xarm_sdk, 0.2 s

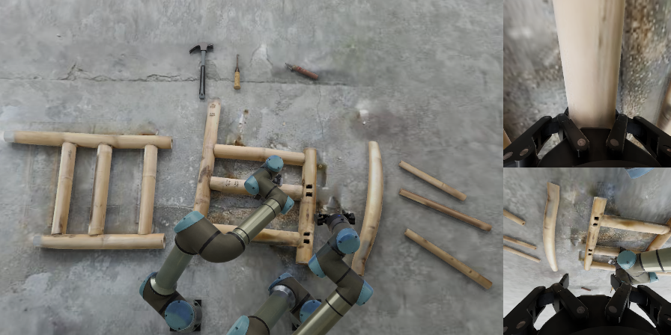R 381 -330 439, 51 0 -86, -2 100 -1, 88. L 586 -46 19, -14 24 -96, -97 16 18, 77. Camera 2 3 2158, 31 -1 -95, 0 -100 1
right.set_servo_cartesian([380.6, -330.3, 439.3, -179.2, 30.6, -178.2])
right.set_gripper_position(850)
left.set_servo_cartesian([586.2, -46.5, 18.8, 169.5, 12.3, -101.5])
left.set_gripper_position(744)

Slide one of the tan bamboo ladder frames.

left.set_servo_cartesian([601.8, -59.8, 18.5, 172.1, 11.0, -100.7])
left.set_gripper_position(850)
